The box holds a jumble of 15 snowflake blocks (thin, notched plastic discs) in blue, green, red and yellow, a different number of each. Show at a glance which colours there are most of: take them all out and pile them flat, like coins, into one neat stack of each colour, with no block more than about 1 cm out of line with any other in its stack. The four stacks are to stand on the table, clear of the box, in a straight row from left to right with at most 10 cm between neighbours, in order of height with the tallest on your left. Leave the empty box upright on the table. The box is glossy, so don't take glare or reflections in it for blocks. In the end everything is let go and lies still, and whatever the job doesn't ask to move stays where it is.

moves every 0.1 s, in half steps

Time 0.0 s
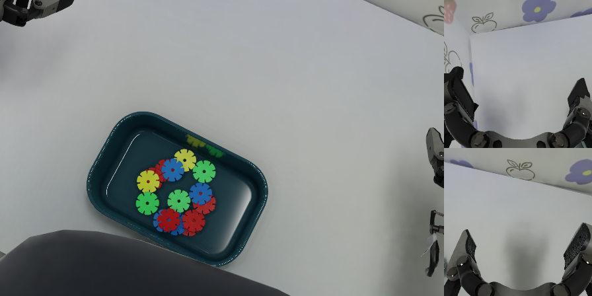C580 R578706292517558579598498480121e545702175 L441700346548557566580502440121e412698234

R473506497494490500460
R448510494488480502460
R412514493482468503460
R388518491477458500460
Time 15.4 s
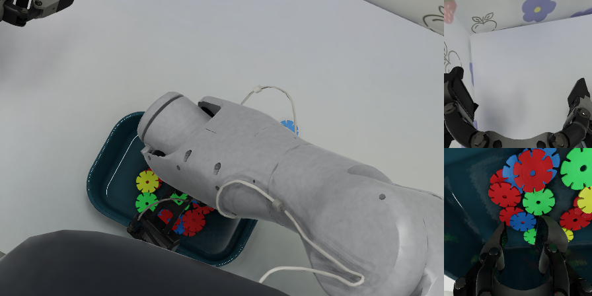C580 R490757280504599486425512566037e533639255 L441700346548557566580502440121e412698234

R497504499
R497502499
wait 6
R500500500498500501494
R500500500498500501494
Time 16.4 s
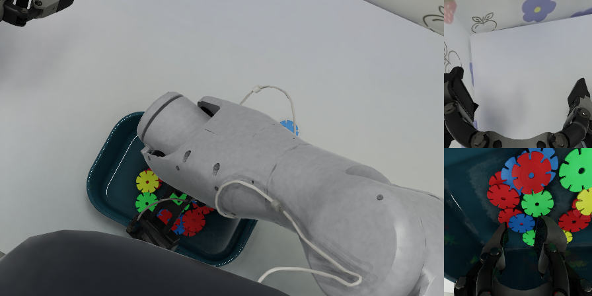C580 R489757280503599486425512565035e533640255 L441700346548557566580502440121e412698234

R500502500500500500488
R499502498500500500488
R500500500500500500489
R500500500500500500494
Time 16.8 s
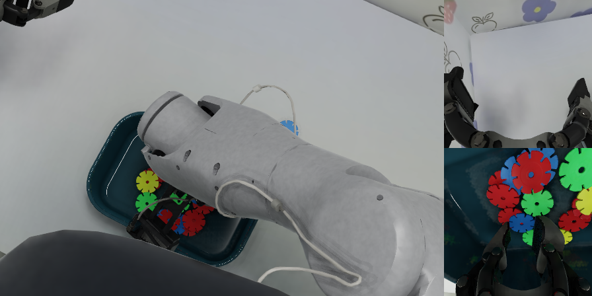C580 R489758280503599485425512565029e533639255 L441700346548557566580502440121e412698234

R500500500500500500494
R502482499500500500494
R502462499500500500504
R501428504
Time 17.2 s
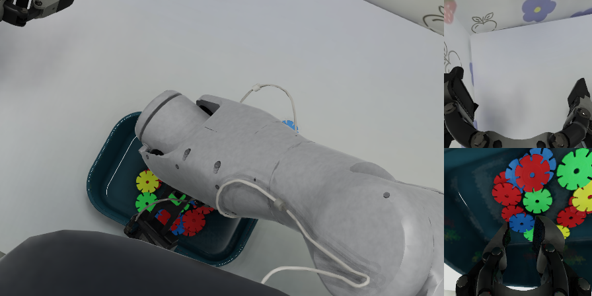C580 R489753279503599485425512565029e534635255 L441700346548557566580502440121e412698234

R504404505
R505408507
R505424509
R504458505
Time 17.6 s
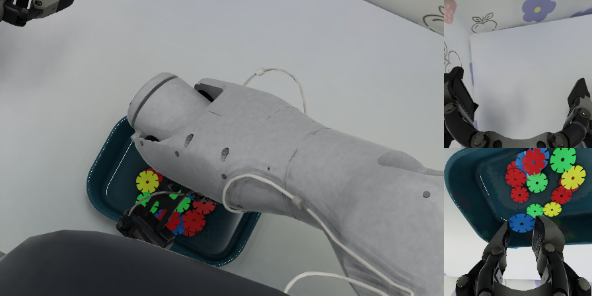C580 R489738279503599485425512565029e537623255 L441700346548557566580502440121e412698234

R504486505
R504498500
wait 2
R514486510
R524474519502502499500
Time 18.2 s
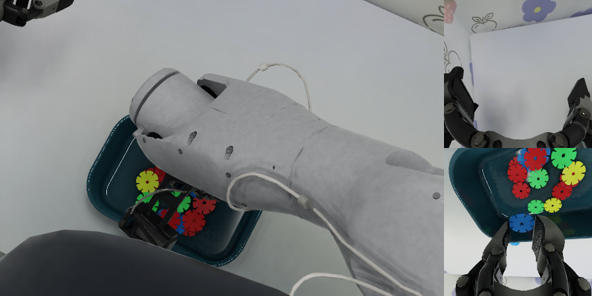C580 R491735281503599485425512565029e538622254 L441700346548557566580502440121e412698234

R556488545506514500500
R583506563509524501500
R605522576511534500500
R605530574513540501500e541512495
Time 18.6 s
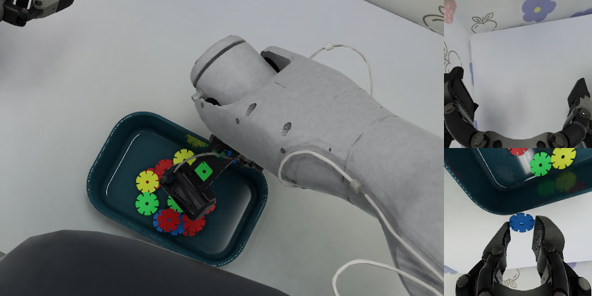C580 R504735292501600491435507576029e546621254 L441700346548557566580502440121e412698234

R596542567511534500500e527524498
R588548559507526497500
R558562540506518498500
R537572520502510499500
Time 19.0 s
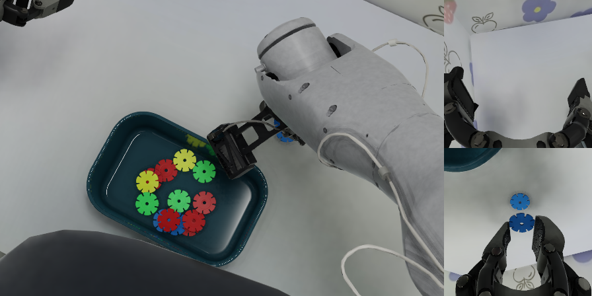C580 R522746305500600498452502588029e549630254 L441700346548557566580502440121e412698234

R515570505
R504560500
R497544499
R497534497
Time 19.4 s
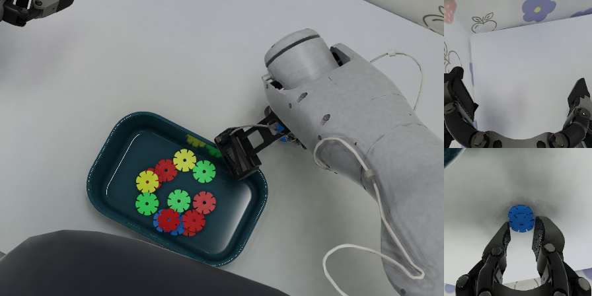C580 R523756305500600498453502588029e548639254 L441700346548557566580502440121e412698234

R497518499
R497506499
hold
hold
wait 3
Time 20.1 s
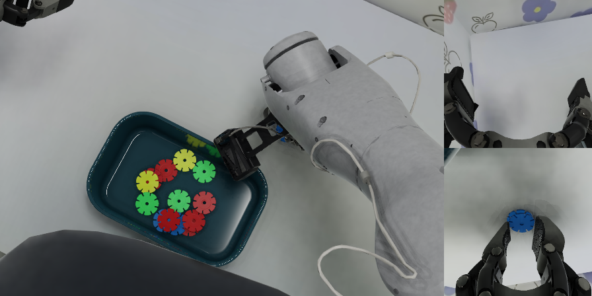C580 R523758305500600498453502588029e547641254 L441700346548557566580502440121e412698234

R499500498500500500514
R499500498500500500508
hold
hold
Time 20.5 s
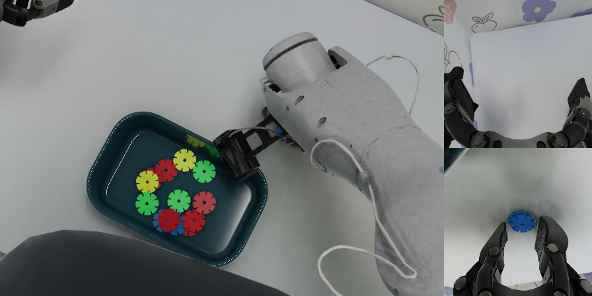C580 R523758305500600498453502588038e547640254 L441700346548557566580502440121e412698234

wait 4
R500476500
R497450499
R482414486
R465394468498502501500
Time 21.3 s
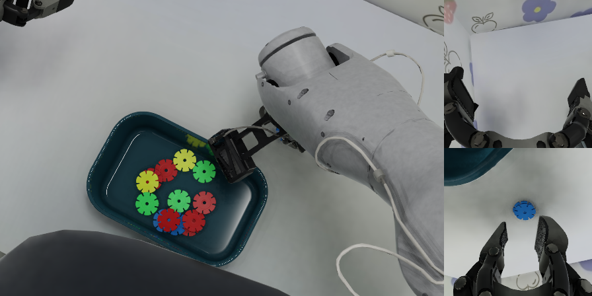C580 R520747302500600497454503589037e549631254 L441700346548557566580502440121e412698234

R431408443495502504500
R414432425493502505500
R400456410491500505500
R395468409493500503500
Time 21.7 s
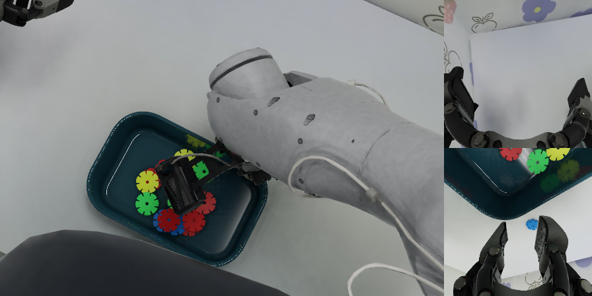C580 R503734287497600492457505590037e548619253 L441700346548557566580502440121e412698234

R415520423494498502500
R435566441494496502500e482568513
R466588461e498596511
R476588477
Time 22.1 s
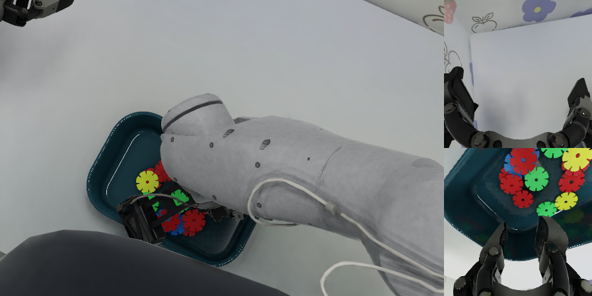C580 R492746278496599490455507589037e543627255 L441700346548557566580502440121e412698234

R493568492
R495550491
R494526496e507536497
R497510497e512522498
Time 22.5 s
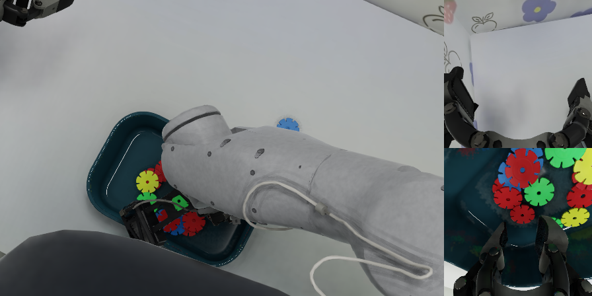C580 R491754277496599490455508589037e543636255 L441700346548557566580502440121e412698234

R497502497
hold
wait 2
R499506498
R500512500501502502500
